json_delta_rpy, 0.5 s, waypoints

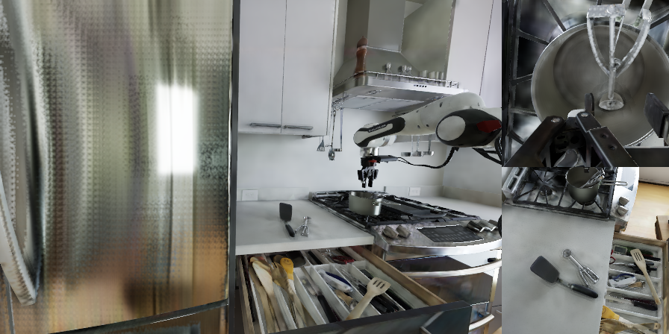R 622 -237 205, 0 -3 -100, -3 100 -3, 50. Camera -57 720 380, 94 -34 -9, -33 -94 3

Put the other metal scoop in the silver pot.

{"arm": {"position": {"x": -21.4, "y": 29.0, "z": 44.7}, "rotation": {"roll": 1.9, "pitch": -12.2, "yaw": -9.2}, "grip": 0.51}}
